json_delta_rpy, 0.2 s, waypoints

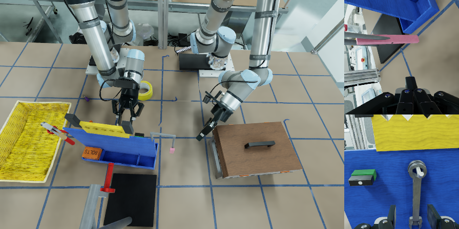R 557 -150 188, 93 -11 -35, -13 -99 -3, 46. L 616 165 177, 55 -57 -61, -55 31 -78, 0. Camera 860 13 813, -48 5 -87, 1 100 5

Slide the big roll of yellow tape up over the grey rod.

{"right": {"position": {"x": -75.7, "y": 59.9, "z": -37.7}, "rotation": {"roll": 5.6, "pitch": 10.5, "yaw": 0.0}, "grip": 0.51}, "left": {"position": {"x": 0.1, "y": -0.1, "z": 0.0}}}
